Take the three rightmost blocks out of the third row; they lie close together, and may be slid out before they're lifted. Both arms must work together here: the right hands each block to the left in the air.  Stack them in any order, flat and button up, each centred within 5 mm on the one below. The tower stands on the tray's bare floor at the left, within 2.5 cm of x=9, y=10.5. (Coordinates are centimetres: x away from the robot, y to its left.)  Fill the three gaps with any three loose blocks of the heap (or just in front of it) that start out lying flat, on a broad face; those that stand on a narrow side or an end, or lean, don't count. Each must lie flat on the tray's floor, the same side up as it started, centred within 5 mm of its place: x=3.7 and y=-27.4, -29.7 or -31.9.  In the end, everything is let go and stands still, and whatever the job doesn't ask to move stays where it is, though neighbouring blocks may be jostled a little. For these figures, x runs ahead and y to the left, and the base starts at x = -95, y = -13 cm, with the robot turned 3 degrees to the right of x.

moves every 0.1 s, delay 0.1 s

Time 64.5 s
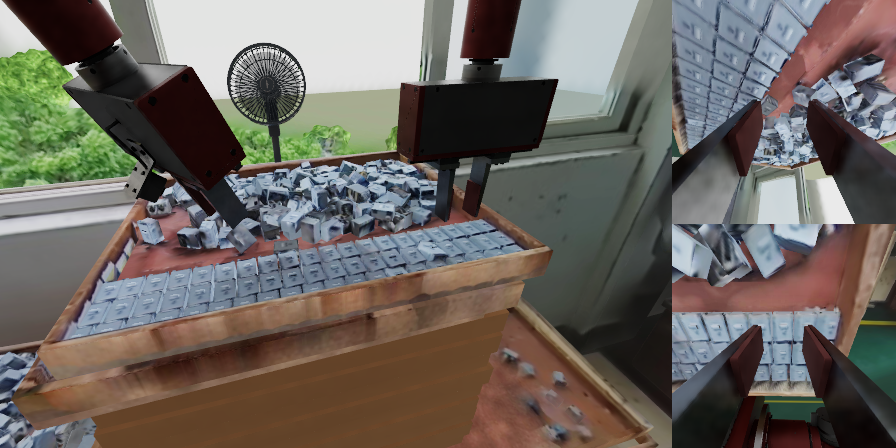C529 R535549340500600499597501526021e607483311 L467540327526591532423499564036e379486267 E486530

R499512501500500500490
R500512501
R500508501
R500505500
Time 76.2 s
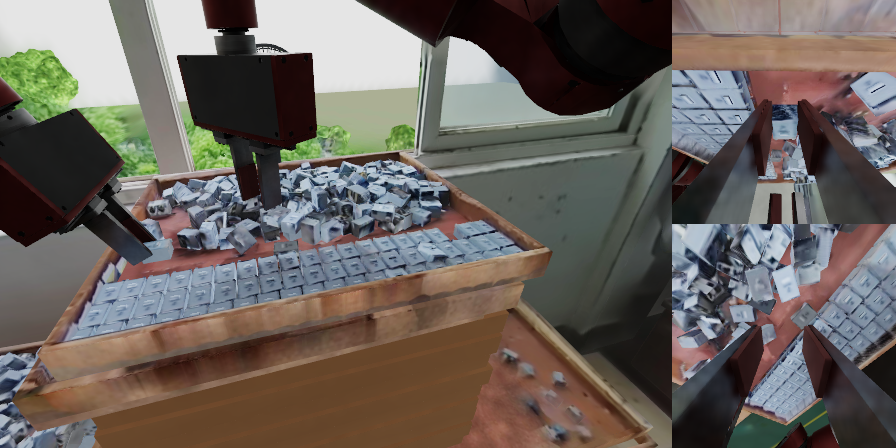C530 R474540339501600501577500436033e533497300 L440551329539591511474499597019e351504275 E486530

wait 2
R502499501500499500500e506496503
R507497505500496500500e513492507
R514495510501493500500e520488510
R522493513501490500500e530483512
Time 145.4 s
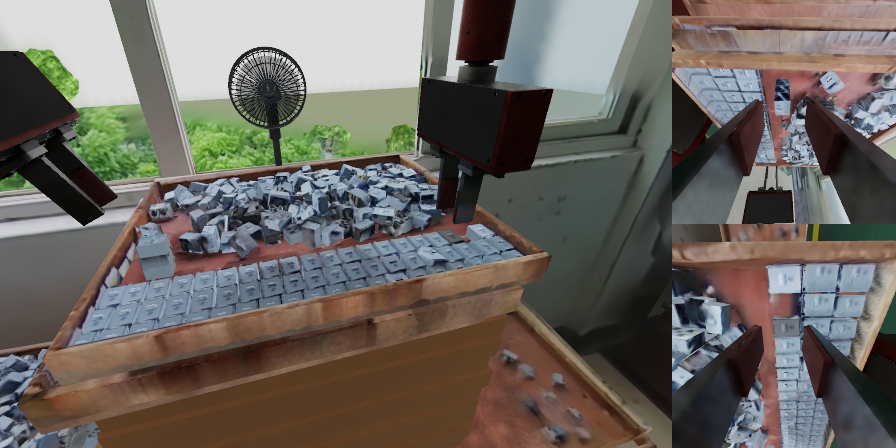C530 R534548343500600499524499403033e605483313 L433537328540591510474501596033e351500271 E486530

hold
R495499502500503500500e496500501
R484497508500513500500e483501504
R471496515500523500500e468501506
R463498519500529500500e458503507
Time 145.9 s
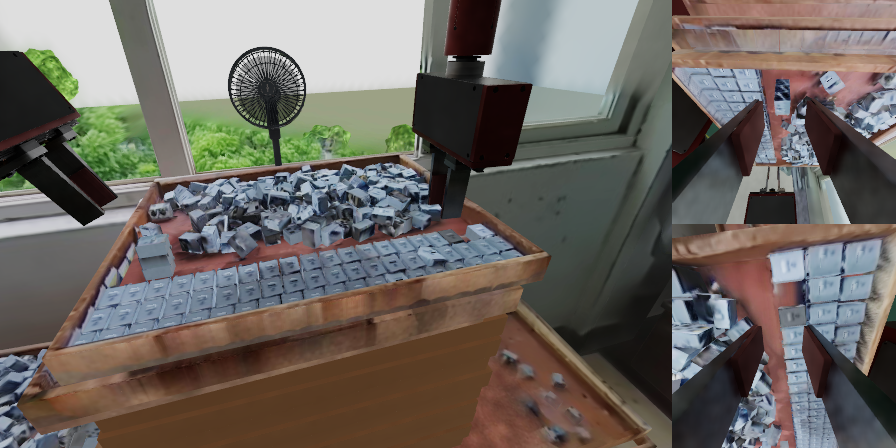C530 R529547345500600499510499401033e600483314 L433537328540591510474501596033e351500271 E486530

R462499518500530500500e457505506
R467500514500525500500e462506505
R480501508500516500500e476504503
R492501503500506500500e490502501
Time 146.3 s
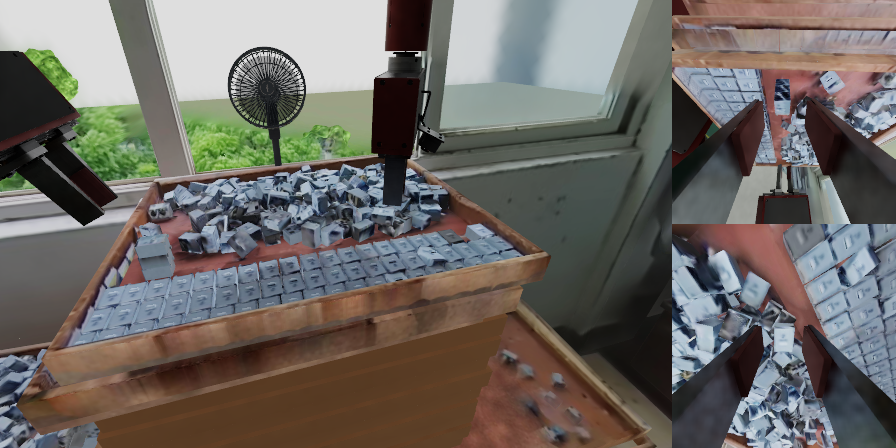C530 R515546352499600499471499404033e585485317 L433537328540591510474501596033e351500271 E486530

hold
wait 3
R500501500
R499503500
R500503500
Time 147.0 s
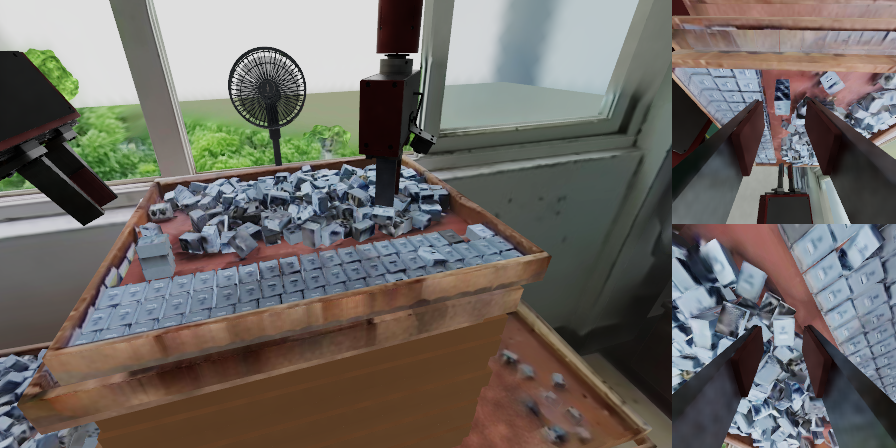C530 R514547352499600499468499405033e583485317 L433537328540591510474501596033e351500271 E486530

R500503500
R500503500
R500503500
hold
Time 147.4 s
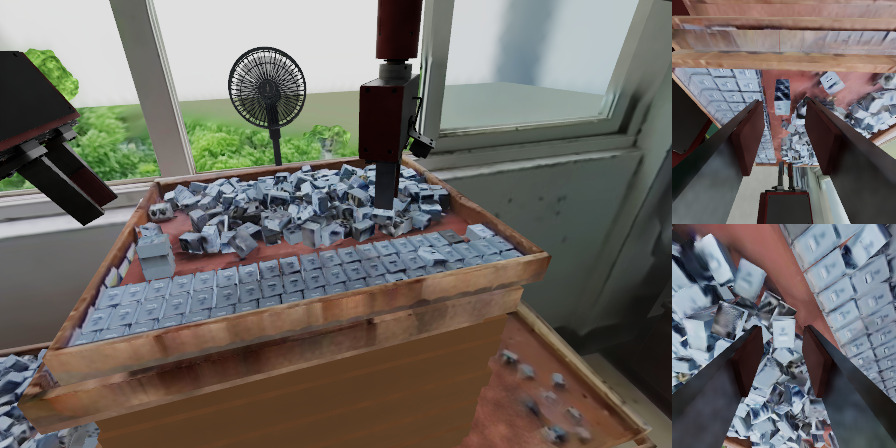C530 R514548352499600499468499405033e583485317 L433537328540591510474501596033e351500271 E486530

hold
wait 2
R500504500
R499508500
R499509500500501500500
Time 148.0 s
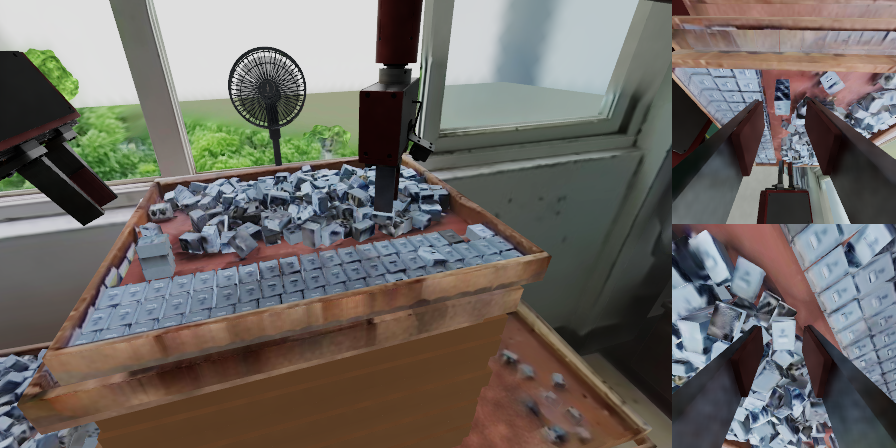C530 R514549352499600499468499405033e583485318 L433537328540591510474501596033e351500271 E486530

R500509500
R500505500
R500503500
R500505500
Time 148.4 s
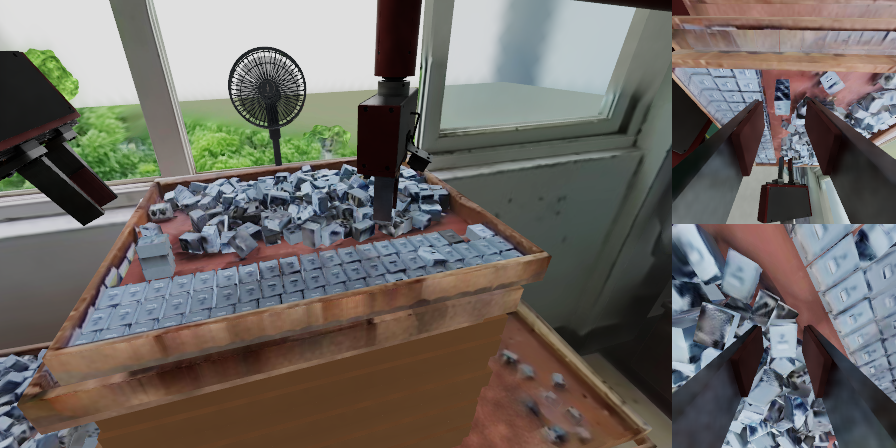C530 R513552352499600499467499405033e584486318 L433537328540591510474501596033e351500271 E486530

R500503500499501500467
R500500500499501500467
R500500500500500500482
R500500500500500500482
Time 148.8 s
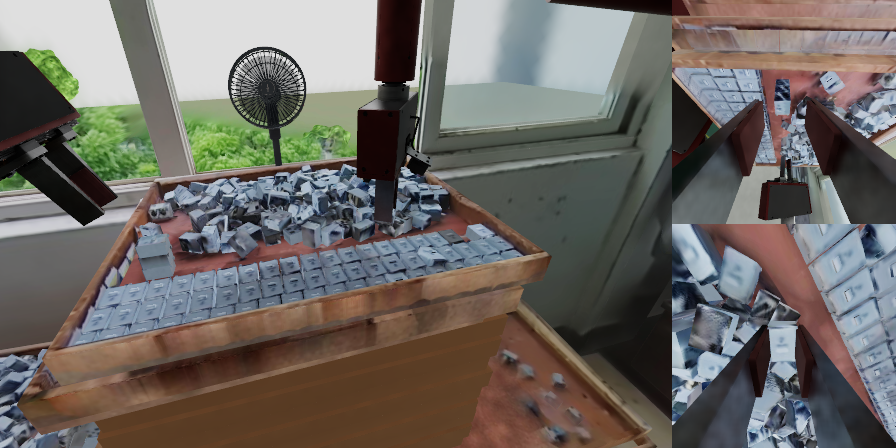C530 R514553353499600499467499406019e584486319 L433537328540591510474501596033e351500271 E486530

R500500499500500500482
R500495500
R500491500
R500489500
R500489500
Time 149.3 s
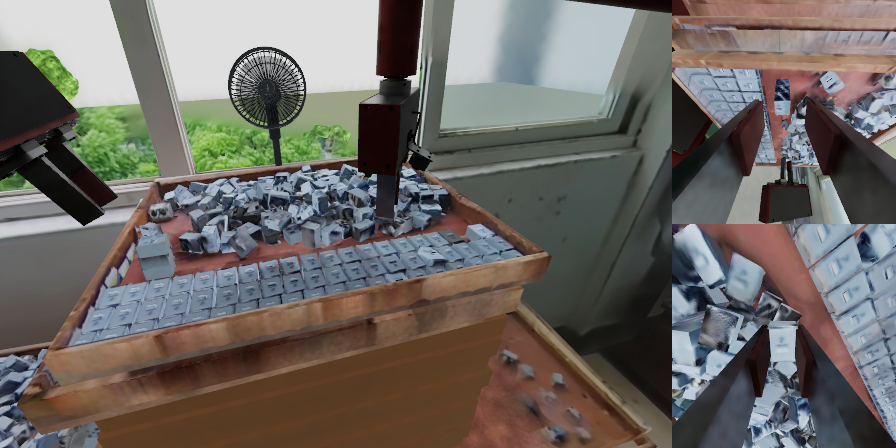C530 R514551353499600499466499406019e584486319 L433537328540591510474501596033e351500271 E486530

R500489500500491500490
R500488500500483500490
R500493500500469500490
R499498500500455501490
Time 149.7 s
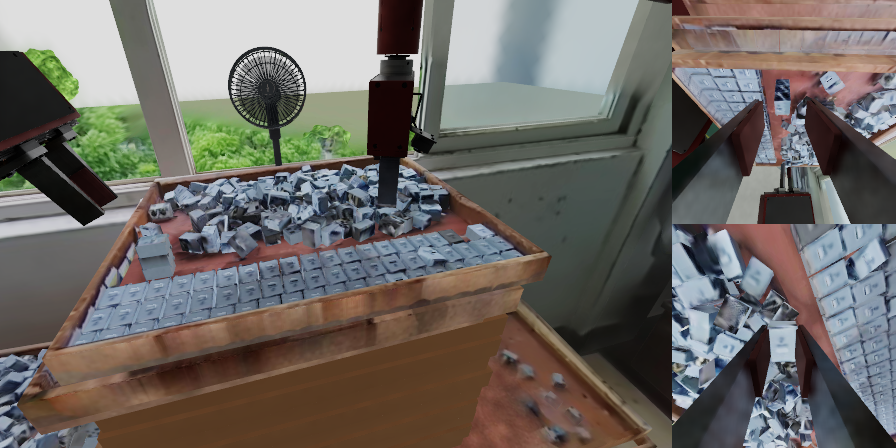C530 R514547353499600499486499401019e583486319 L433537328540591510474501596033e351500271 E486530

R500500500500452501490
R500500500501453501490
R500501500500453501490
R500500500500453501490
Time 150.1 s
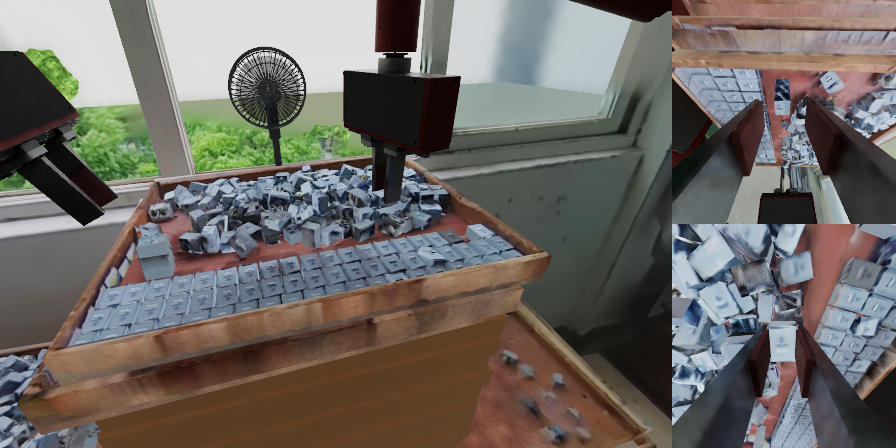C530 R513546353499600499557500418019e584491324 L433537328540591510474501596033e351500271 E486530

R500500500500452501490
R500500500500452500490
R500501500500475500490
R500501500500495500490
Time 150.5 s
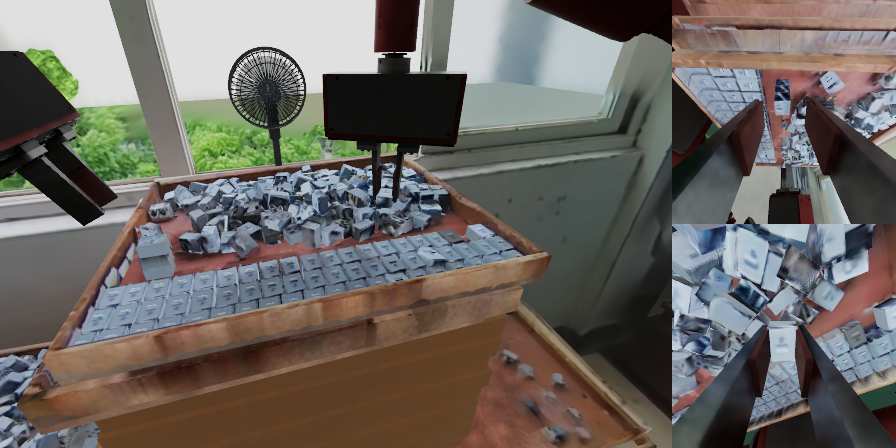C530 R513546353500600499596500471019e584495328 L433537328540591510474501596033e351500271 E486530

hold
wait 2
R503499500500499500490e504498499
R509499501501494500490e511494496
R518500502501487500490e519490493
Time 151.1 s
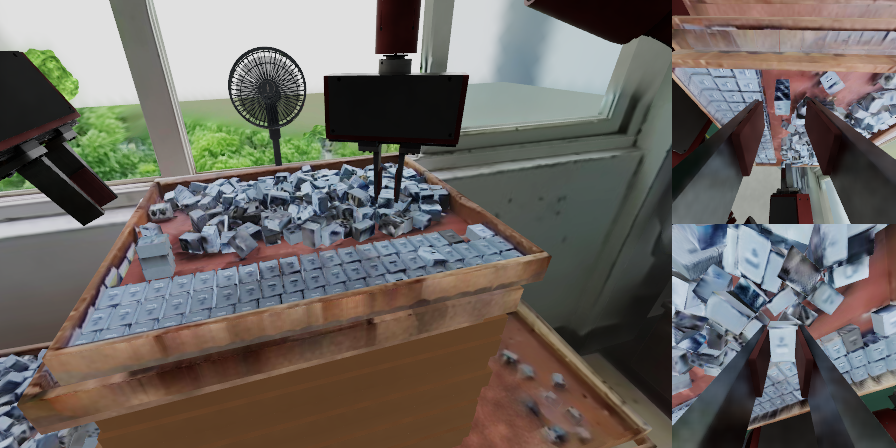C530 R514547353500600499597500476019e586495328 L433537328540591510474501596033e351500271 E486530

R526500502501483500490e526487490
R531501501501482500490e531486487
R533502500500481500490e532486485
R533502499500482500490e530488484
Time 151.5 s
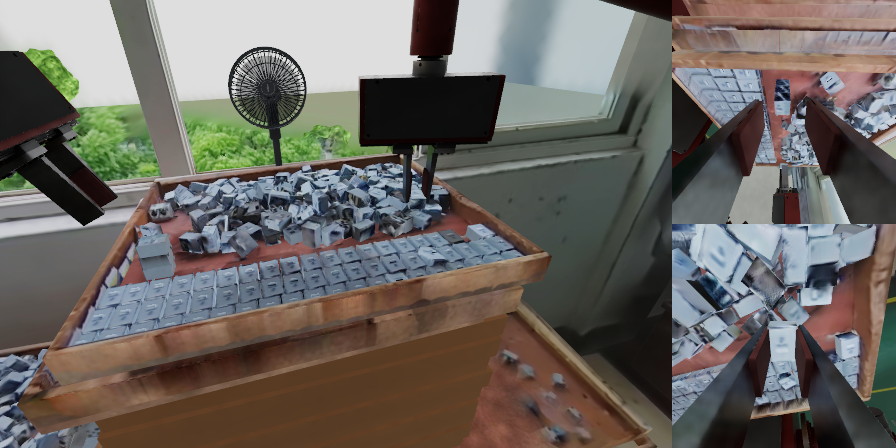C530 R524547353500600500600500498019e594491324 L433537328540591510474501596033e351500271 E486530

R531503498499484501490e529489485
R524503498499488501490e523492487
R514501499500493501490e513495492
R505500500e505498497
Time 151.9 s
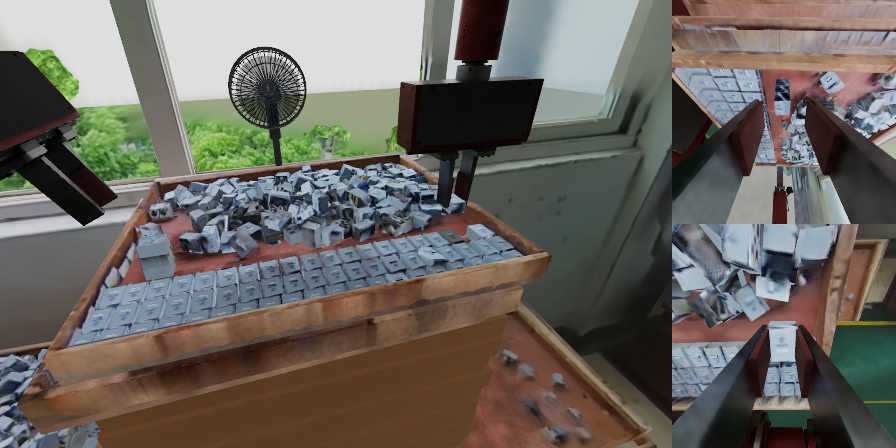C530 R537549352500600499597501523019e606486318 L433537328540591510474501596033e351500271 E486530

hold
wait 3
R500501500
R500502499
R500503500
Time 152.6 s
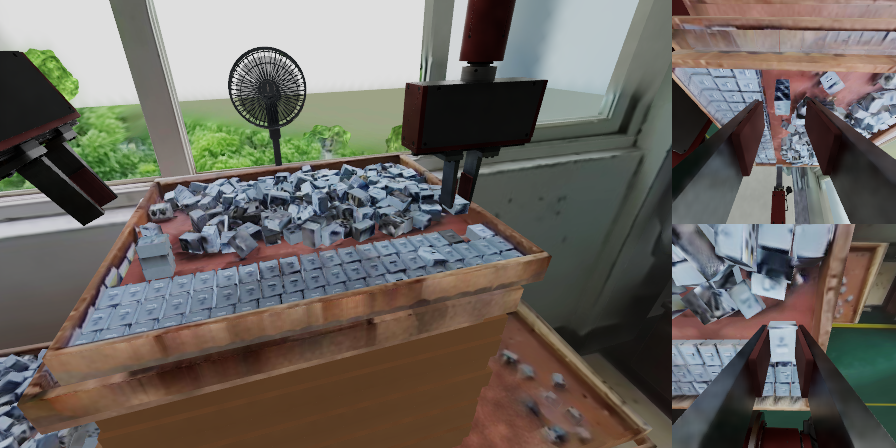C530 R538549352499600499597501525019e607486317 L433537328540591510474501596033e351500271 E486530

R500504500
R500503500
R500503500
hold
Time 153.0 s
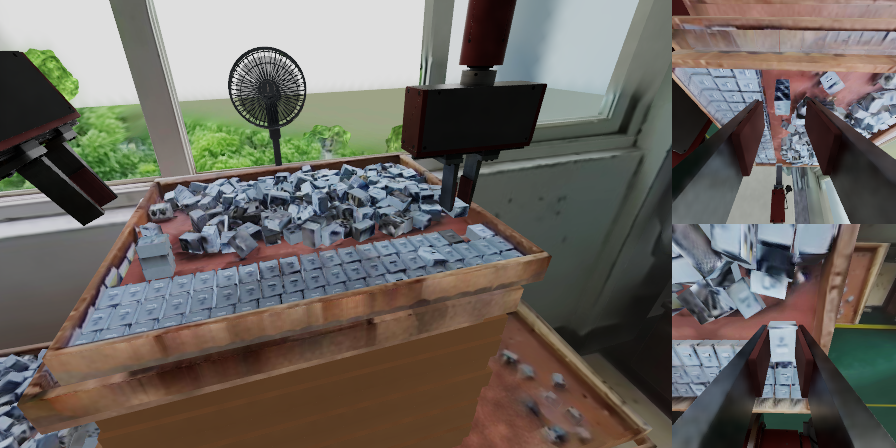C530 R537550352499600499597501526019e607486317 L433537328540591510474501596033e351500271 E486530

hold
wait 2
R500503500
R500507500
R500509500
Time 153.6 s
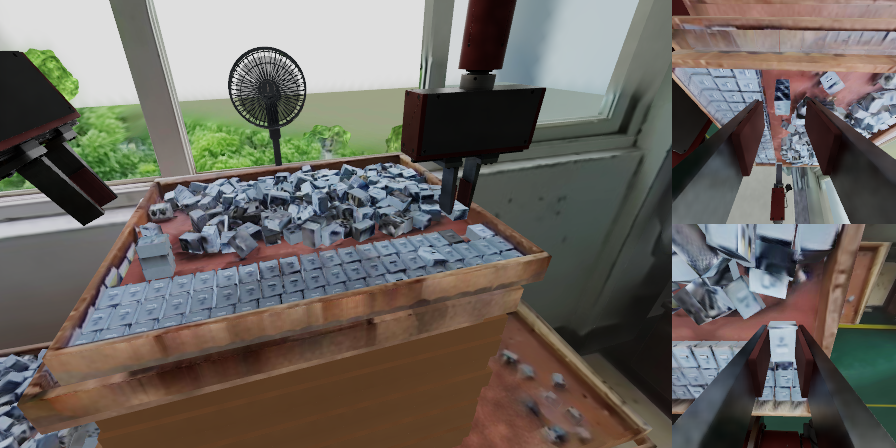C530 R537551352499600499597501526019e608486317 L433537328540591510474501596033e351500271 E486530

R500510500
R500510500
R500510500
R500507500
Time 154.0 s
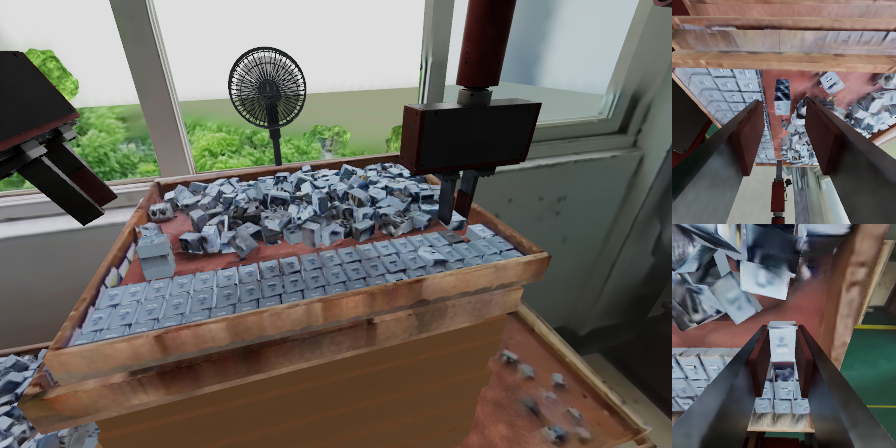C530 R537556352499600499597501526019e608487318 L433537328540591510474501596033e351500271 E486530

R500505500
R500503500500500500514
R500501500500500500508
hold
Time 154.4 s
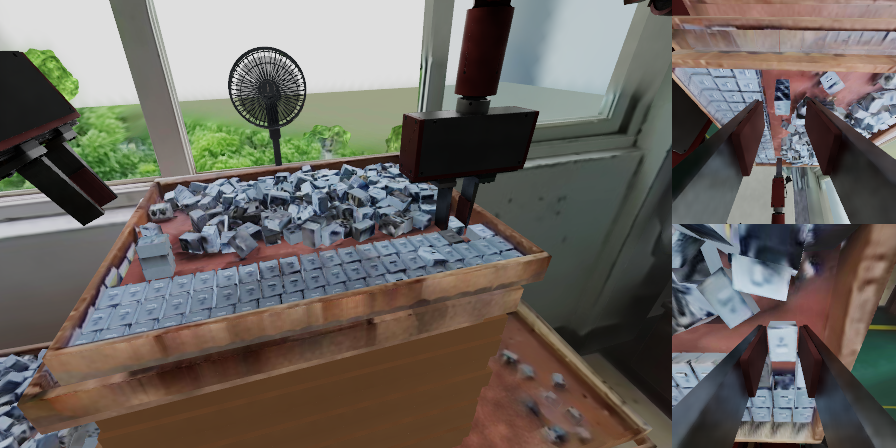C530 R537558352499600499597501526027e609488319 L433537328540591510474501596033e351500271 E486530

hold
hold
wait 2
R500494500
R500489500
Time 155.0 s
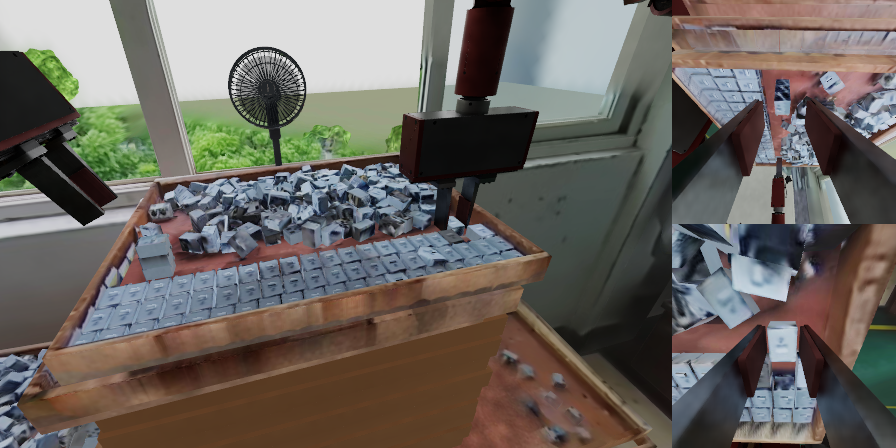C530 R537557352499600499597501525027e609487319 L433537328540591510474501596033e351500271 E486530

R500487500
R500487500
R500495500500500500473
R500503501500500500473
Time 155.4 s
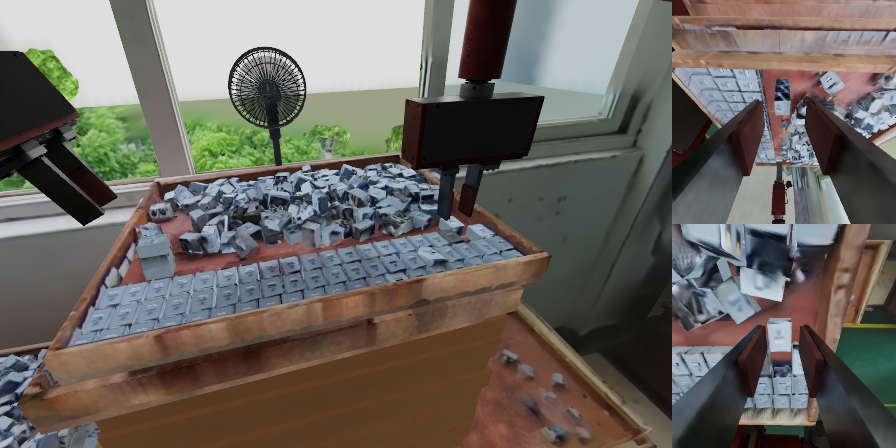C530 R538553352499600499597501525015e608487318 L433537328540591510474501596033e351500271 E486530

R500505501
R500505501
R500504501
R500503500
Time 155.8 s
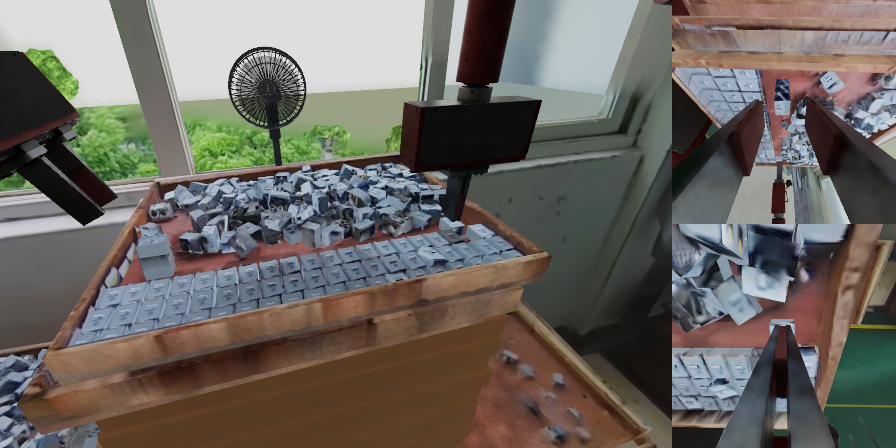C530 R537555352499600499597501525000e608487318 L433537328540591510474501596033e351500271 E486530

R500503500
R500504500
R501502496
R502500493
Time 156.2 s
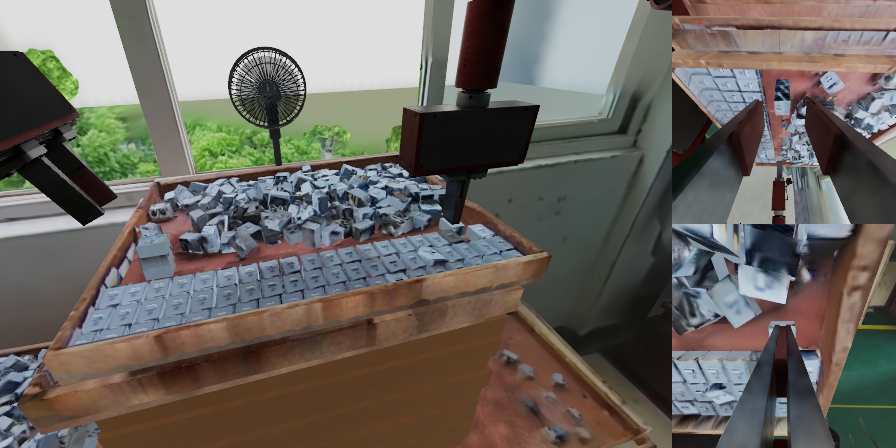C530 R537556352499600500597501525000e609487318 L433537328540591510474501596033e351500271 E486530

R502500492
R502500491
R502500491
R502500491
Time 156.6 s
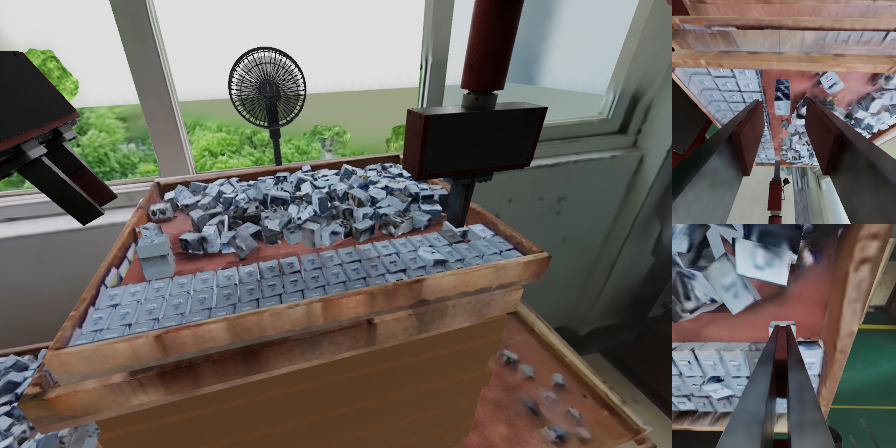C530 R538556349499600500597501525000e610486317 L433537328540591510474501596033e351500271 E486530

R503500491
R503499491
R502499492
R502500491
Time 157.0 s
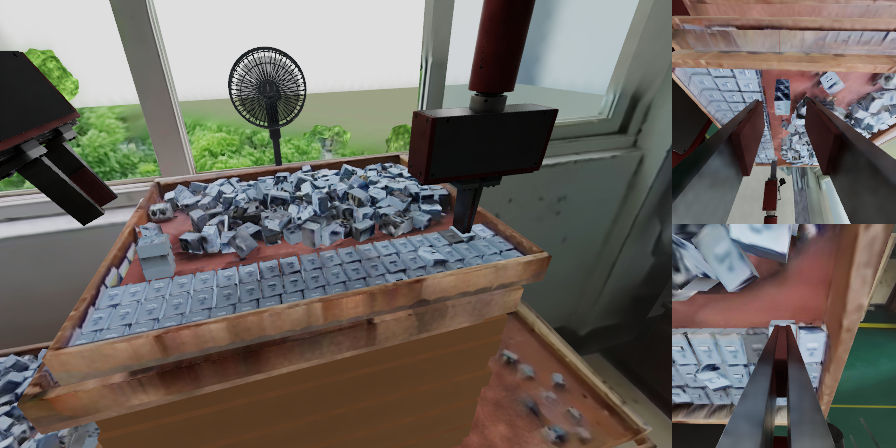C530 R539556345499600500597501525000e612485315 L433537328540591510474501596033e351500271 E486530

R501496495
R501492499
R500491500
R500491500
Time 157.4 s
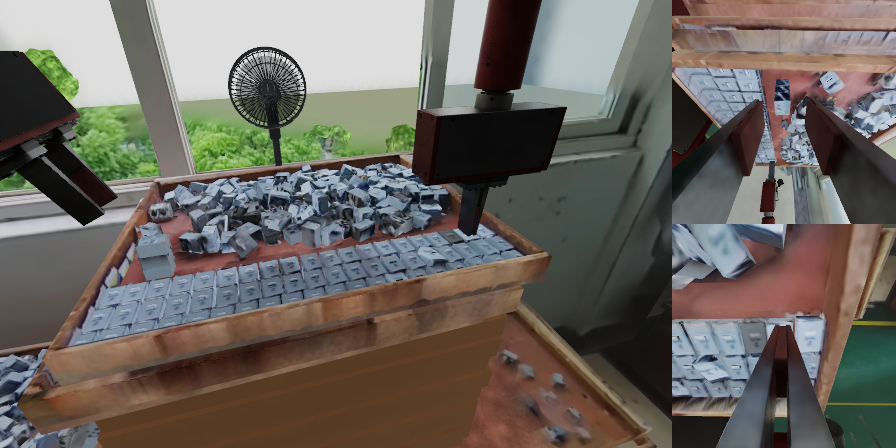C530 R540555344499600499597501525000e612485314 L433537328540591510474501596033e351500271 E486530

R500491500
R500492500
R500492500500500500533
R500492500500500500533
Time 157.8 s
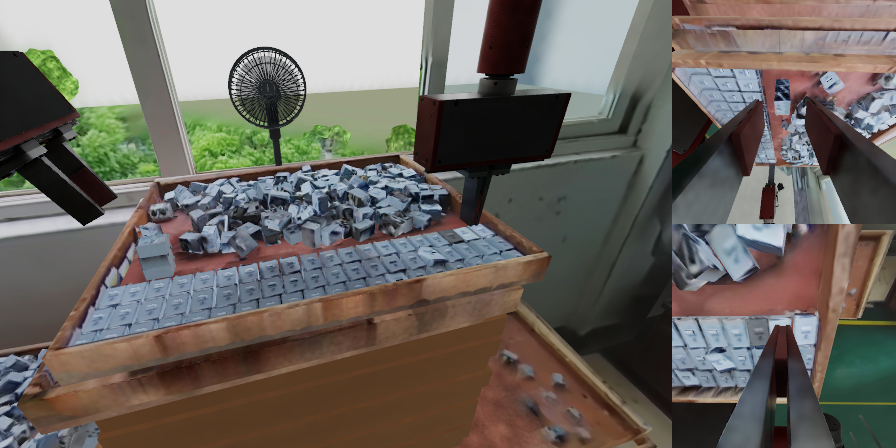C530 R540551344499600499597501524009e612484313 L433537328540591510474501596033e351500271 E486530

R500493499500500500515
R499493499
R499495500
hold
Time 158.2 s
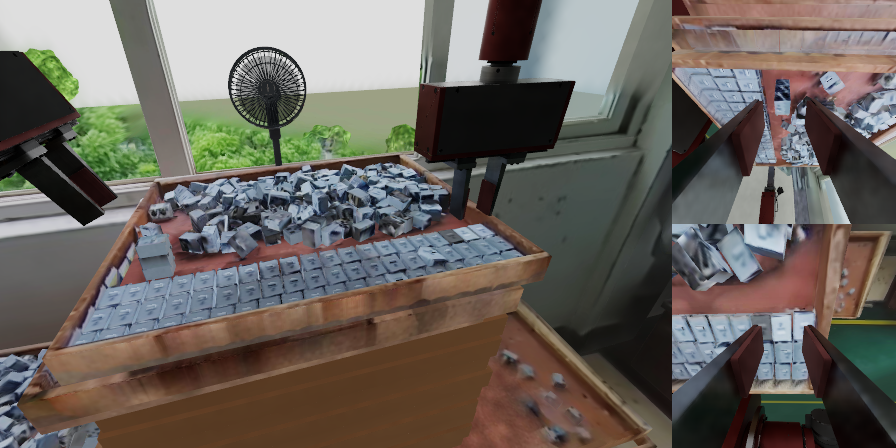C530 R540548344499600499597501524033e611484313 L433537328540591510474501596033e351500271 E486530

hold
hold
R502496498500500500515
R504491497500500500515
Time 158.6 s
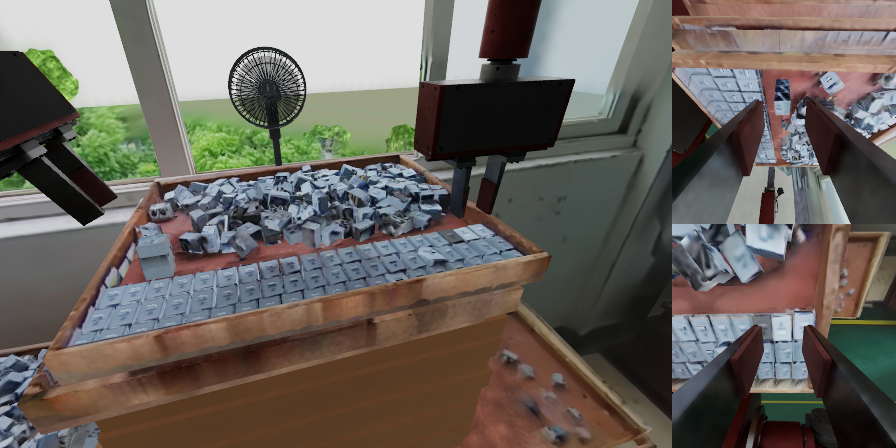C530 R540548343499600499597501524039e611483313 L433537328540591510474501596033e351500271 E486530

R504489496
R504489496
R504489497
R504489497
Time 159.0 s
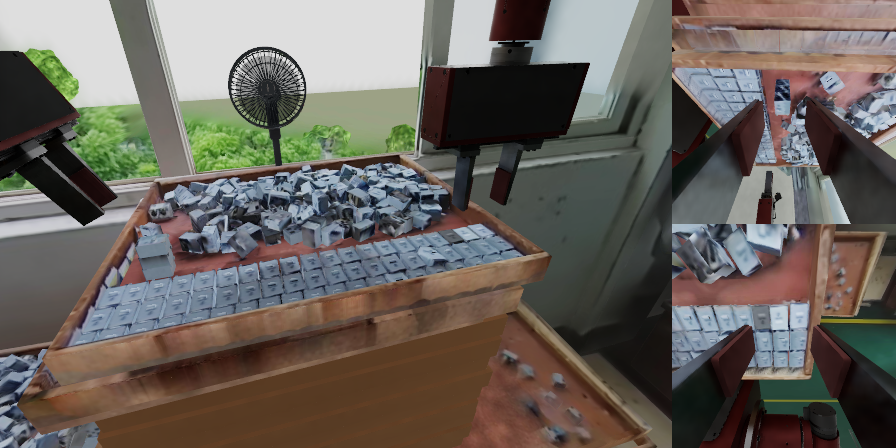C530 R541544342500600499597501524048e612482311 L433537328540591510474501596033e351500271 E486530

R504489496
R504489496
R503490497
R504490497
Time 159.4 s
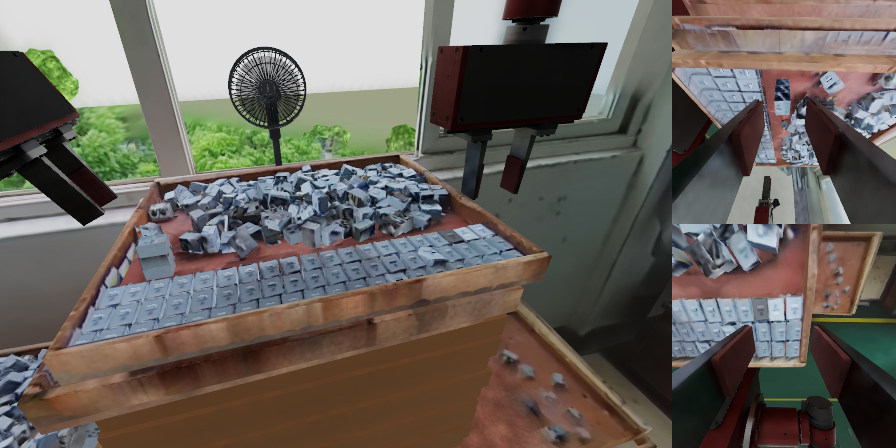C530 R543539340500600499597501524048e613481309 L433537328540591510474501596033e351500271 E486530

R502494498
R500498499
hold
hold
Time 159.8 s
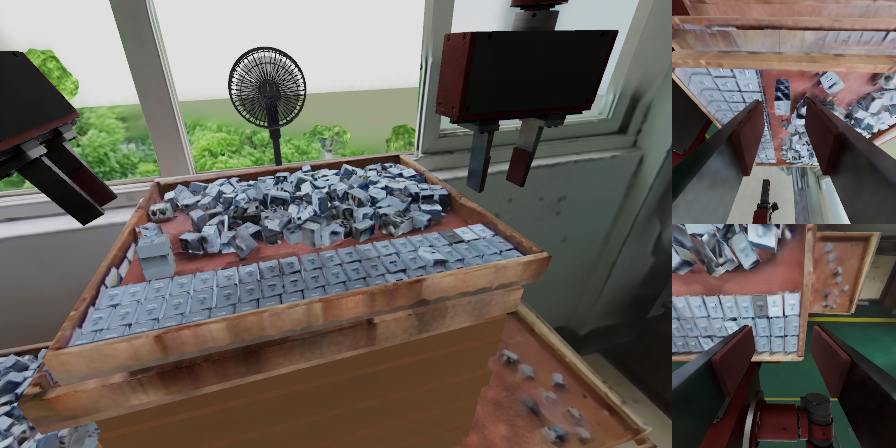C530 R544537340499600499597501524048e613481308 L433537328540591510474501596033e351500271 E486530

hold
hold
hold
hold
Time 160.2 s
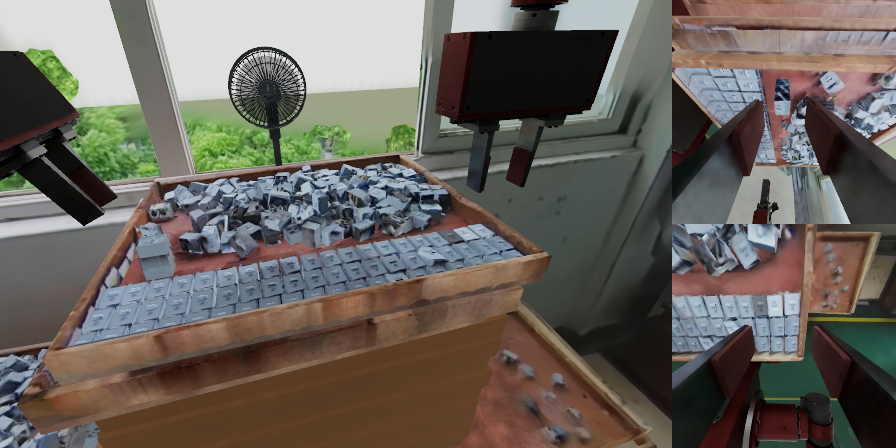C530 R544537340499600499597501524048e613481308 L433537328540591510474501596033e351500271 E486530

hold
hold
hold
hold
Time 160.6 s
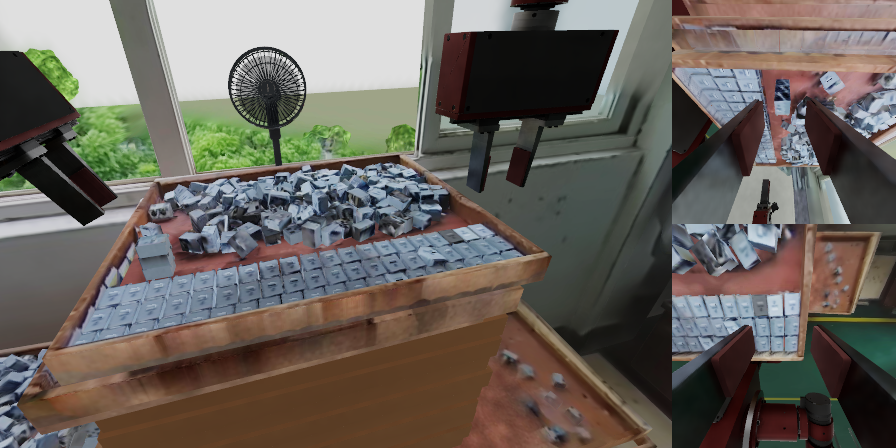C530 R544537340499600499597501524048e613481308 L433537328540591510474501596033e351500271 E486530

hold
hold
